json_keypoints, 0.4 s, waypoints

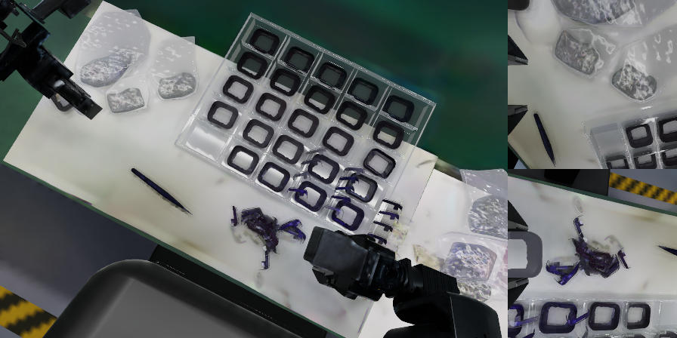R 227 -102 79, -2 44 -90, 100 8 1, 45. L 275 382 98, -7 -47 -88, -29 -84 47, 41. Camera 170 7 859, 17 9 -98, 45 -90 0
{"right": {"points": [229.6, -153.9, 187.1, 194.4, -104.2, 78.7, 259.5, -99.0, 79.6]}, "left": {"points": [284.0, 438.0, 203.3, 266.8, 356.7, 111.6, 284.1, 407.4, 83.4]}}

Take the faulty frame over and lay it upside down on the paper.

{"right": {"points": [214.7, -139.4, 170.9, 186.2, -114.4, 53.8, 240.3, -108.9, 54.4]}, "left": {"points": [268.3, 463.5, 192.8, 252.1, 403.6, 85.6, 273.1, 458.5, 69.2]}}
